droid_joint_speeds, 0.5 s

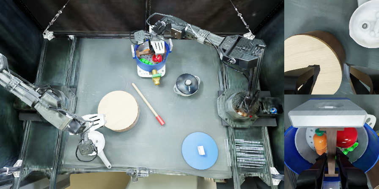R joints -37 27 -15 13 67 -51, 274 -27 102, -6 25 -97, -98 -20 1, 16. L joints -33 -18 35 14 62 35, -112 203 151, 7 -26 -96, -25 93 -27, 38. Camera -211 12 924, 29 1 -96, 2 -100 0

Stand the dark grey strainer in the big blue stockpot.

[0.00, -0.01, -0.01, 0.00, 0.02, 0.01, 0.49, 0.00, 0.00, 0.00, 0.00, 0.00, 0.00, 0.39]
